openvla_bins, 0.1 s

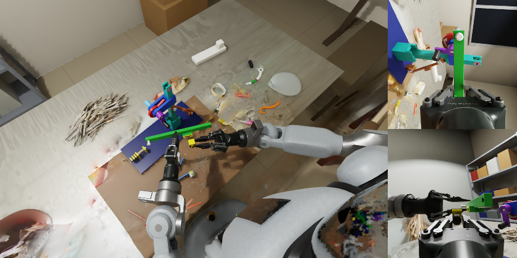R 6 52 740, -97 8 -23, -20 -79 58, 20. L -65 23 736, 6 -83 56, -12 -56 -82, 20. Camera 960, 0 -44 -90

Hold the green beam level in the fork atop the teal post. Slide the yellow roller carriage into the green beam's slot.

126 127 128 128 128 128 0 128 128 128 128 128 128 0
